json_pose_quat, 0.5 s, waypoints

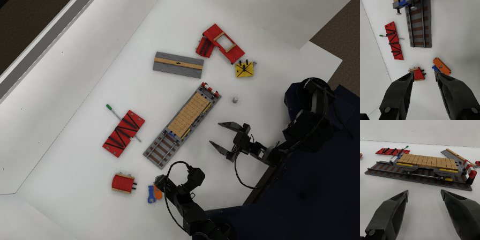R 193 -1 53, 94 12 -33, 14 -99 5, 69. L 245 268 118, 57 -6 -82, -81 12 -57, 43. Camera 177 251 1280, 13 -17 -98, -80 -60 0
{"right": {"position": [0.193, -0.001, 0.053], "rotation": [0.022, -0.812, -0.070, -0.579], "gripper": 0.069}, "left": {"position": [0.245, 0.268, 0.118], "rotation": [0.202, -0.625, 0.721, -0.219], "gripper": 0.043}}

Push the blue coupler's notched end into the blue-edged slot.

{"right": {"position": [0.228, 0.092, 0.057], "rotation": [-0.062, -0.803, -0.056, -0.590]}, "left": {"position": [0.237, 0.330, 0.092], "rotation": [0.130, -0.674, 0.725, -0.053], "gripper": 0.042}}
